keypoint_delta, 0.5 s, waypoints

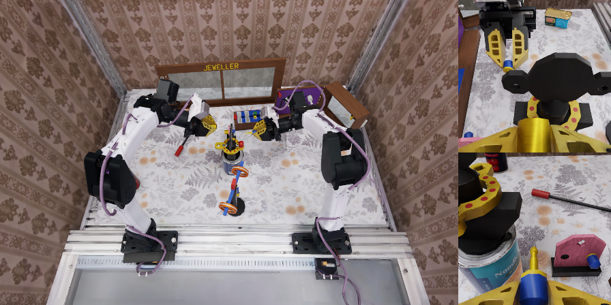R 72 788 548, -93 37 -1, -1 1 100, 15. L -85 690 507, 89 45 -2, -1 -2 -100, 18. Camera 947, -3 86 50, 100 4 0

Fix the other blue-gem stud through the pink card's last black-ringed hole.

R468585537497495514497495484 L477567528499504518499502482
